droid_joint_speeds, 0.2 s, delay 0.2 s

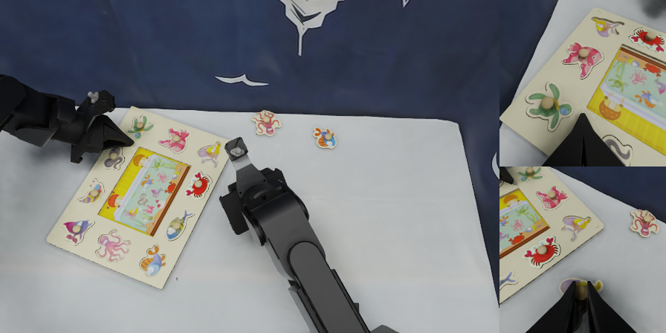R joints -10 2 30 -99 -5 -1 61, 429 3 53, 63 33 -71, 50 -86 4, 12. L joints 58 -33 -73 38 19 -64 17, 528 219 21, 13 -74 -66, -99 -17 0, 0. Camera 96 -21 747, 47 1 -88, 3 -100 0

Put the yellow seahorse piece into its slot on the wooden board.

[-0.31, -0.16, 0.03, 0.48, 0.11, 0.02, 0.14, 1.00, 0.00, 0.00, 0.00, 0.00, 0.00, 0.00, 0.00, 1.00]
